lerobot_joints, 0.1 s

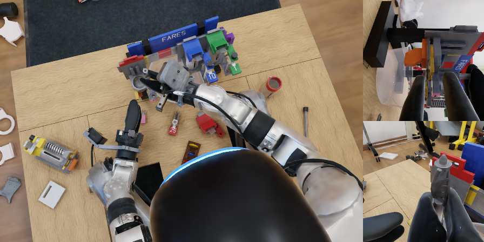R joints -44 -17 27 15 27 8 10, 368 16 346, 71 66 -23, 68 -74 -2, 10. L joints -30 14 6 41 -80 30 -39, 336 68 273, 85 -52 3, -3 2 100, 20. Camera 118 34 942, 21 -9 -97, -38 -92 0
{"right_j1.pos": -43.6, "right_j2.pos": -17.0, "right_j3.pos": 27.2, "right_j4.pos": 15.1, "right_j5.pos": 27.1, "right_j6.pos": 7.9, "right_j7.pos": 10.4, "right_grip.pos": 11, "left_j1.pos": -29.6, "left_j2.pos": 14.1, "left_j3.pos": 5.6, "left_j4.pos": 41.2, "left_j5.pos": -79.5, "left_j6.pos": 29.8, "left_j7.pos": -38.8, "left_grip.pos": 23}

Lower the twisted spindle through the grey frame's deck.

{"right_j1.pos": -43.6, "right_j2.pos": -17.0, "right_j3.pos": 27.2, "right_j4.pos": 15.1, "right_j5.pos": 27.1, "right_j6.pos": 7.9, "right_j7.pos": 10.4, "right_grip.pos": 0, "left_j1.pos": -32.1, "left_j2.pos": 13.7, "left_j3.pos": 5.2, "left_j4.pos": 44.2, "left_j5.pos": -78.7, "left_j6.pos": 28.9, "left_j7.pos": -39.2, "left_grip.pos": 22}
